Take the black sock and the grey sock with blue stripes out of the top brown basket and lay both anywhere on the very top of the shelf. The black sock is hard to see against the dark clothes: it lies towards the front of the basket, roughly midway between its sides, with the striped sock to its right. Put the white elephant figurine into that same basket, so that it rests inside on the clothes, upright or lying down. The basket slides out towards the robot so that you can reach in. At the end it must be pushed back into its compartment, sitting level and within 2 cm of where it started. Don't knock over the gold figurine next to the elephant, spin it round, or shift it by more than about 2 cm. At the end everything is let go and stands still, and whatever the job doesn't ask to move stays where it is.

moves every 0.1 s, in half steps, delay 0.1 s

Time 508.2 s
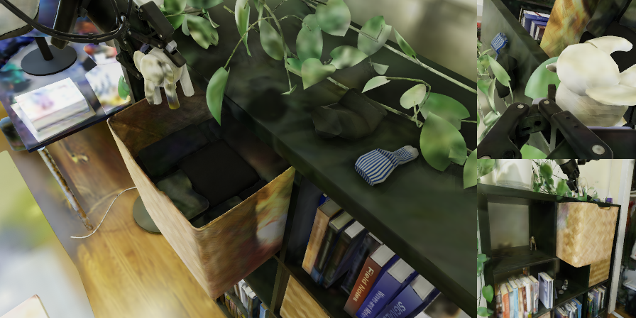C549 R477590378568557454445581520063e394568298

R541520446504514506490
R543524446504514506490
R543530444504514504490
R546534441504514504490
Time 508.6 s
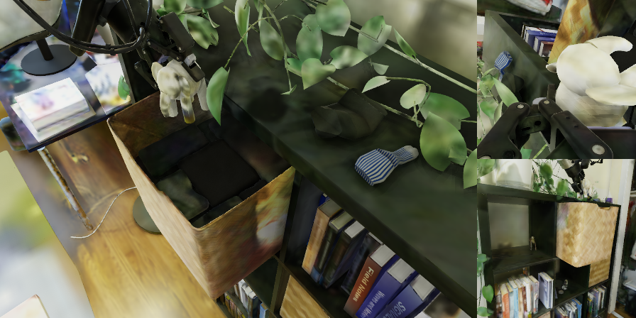C549 R485591369563557448447581525063e397567297

R548550439504512504490
R549562443506510504490
R545562455506506504490
R540576464506502502490
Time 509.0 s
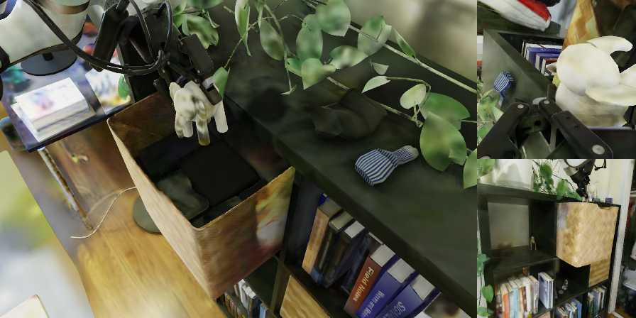C549 R492596360557557441449581530063e400566295

R536586472506500502490
R525574483506498502490
R517580491506496502490
R510582497508494502490
